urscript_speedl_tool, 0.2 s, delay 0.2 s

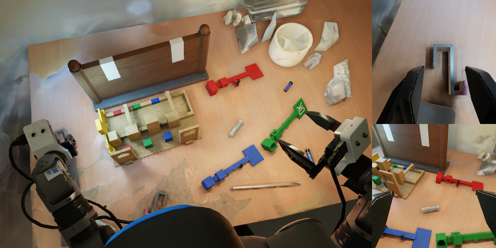R 214 505 175, -68 26 69, 72 6 69, 82. L -308 659 197, -28 72 64, 91 -2 41, 42. Camera 687, 0 94 34, 100 0 0

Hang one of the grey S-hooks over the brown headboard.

speedl(in_tool([0.000, 0.000, 0.000, 0.00, 0.00, 0.00]), a=5) # right
rq_move(0) # right
speedl(in_tool([0.010, 0.001, 0.048, 0.03, 0.04, 0.00]), a=5) # left
rq_move(125) # left
